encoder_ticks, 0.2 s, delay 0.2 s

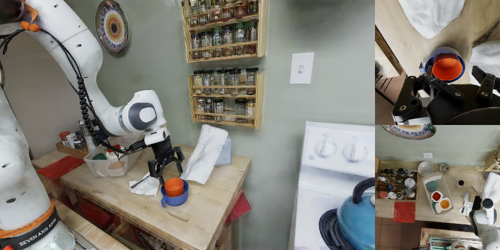R joints -17 0 -7 -153 -33 153 106, 372 -199 71, -5 -25 -97, 98 -22 1, 88. Camera -77 -593 508, 78 52 -35, 52 -85 -10
1851,2050,1963,305,1676,3791,3255,88

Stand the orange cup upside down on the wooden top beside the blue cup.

1860,2080,1989,370,1667,3646,3517,88
